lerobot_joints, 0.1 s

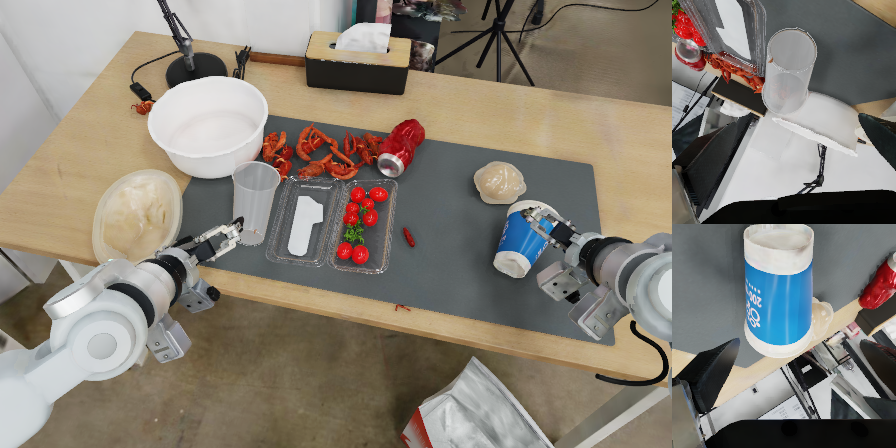R joints -100 -40 90 77 0 35 -52, 665 -280 104, 74 22 -64, 19 84 51, 99. L joints 67 42 -63 -111 0 -3 47, 562 240 107, 87 -5 -49, -21 86 -46, 98. Camera 146 -35 749, 58 11 -81, 19 -98 0
{"right_j1.pos": -99.6, "right_j2.pos": -40.5, "right_j3.pos": 90.3, "right_j4.pos": 77.0, "right_j5.pos": 0.3, "right_j6.pos": 34.7, "right_j7.pos": -52.2, "right_grip.pos": 100, "left_j1.pos": 67.5, "left_j2.pos": 41.5, "left_j3.pos": -62.9, "left_j4.pos": -111.5, "left_j5.pos": 0.3, "left_j6.pos": -3.5, "left_j7.pos": 46.9, "left_grip.pos": 99}

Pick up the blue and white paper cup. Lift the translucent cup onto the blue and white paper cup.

{"right_j1.pos": -99.6, "right_j2.pos": -40.5, "right_j3.pos": 90.3, "right_j4.pos": 77.0, "right_j5.pos": 0.3, "right_j6.pos": 34.7, "right_j7.pos": -52.2, "right_grip.pos": 100, "left_j1.pos": 71.3, "left_j2.pos": 42.8, "left_j3.pos": -61.8, "left_j4.pos": -113.6, "left_j5.pos": 6.8, "left_j6.pos": -0.5, "left_j7.pos": 42.3, "left_grip.pos": 100}
